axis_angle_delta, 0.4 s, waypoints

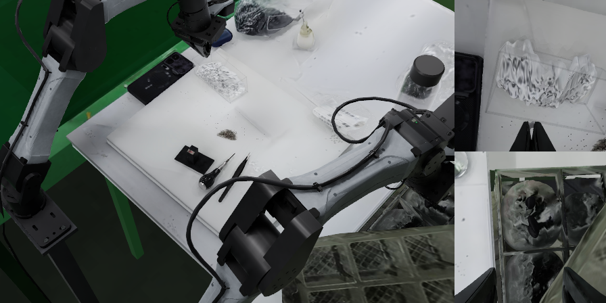R 508 -303 162, 48 -8 -87, -2 -100 8, 50. L 483 238 96, 14 -5 -99, 25 -96 9, 5. Camera -75 -420 960, 39 41 -82, 72 -69 0

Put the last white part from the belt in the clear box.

right position: 0.0 0.0 0.0; gripper: 5.0
left position: 2.0 -1.8 -2.6; rotation: 0.08 -0.12 0.99 10.4; gripper: 0.0
